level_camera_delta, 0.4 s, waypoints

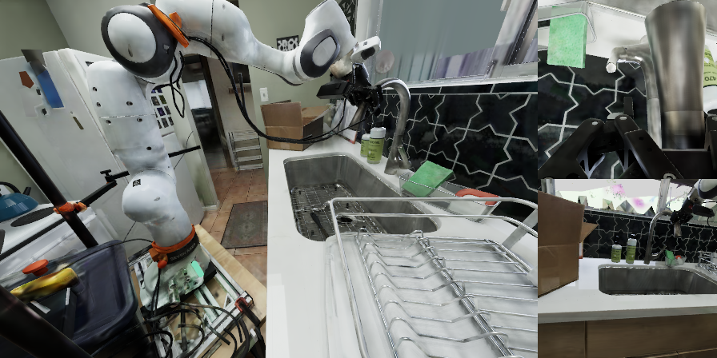R 344 94 637, 56 82 14, -25 0 97, 50. Camera 627, -5 43 90, 99 13 0

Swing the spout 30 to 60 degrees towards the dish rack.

R507500486501491499499
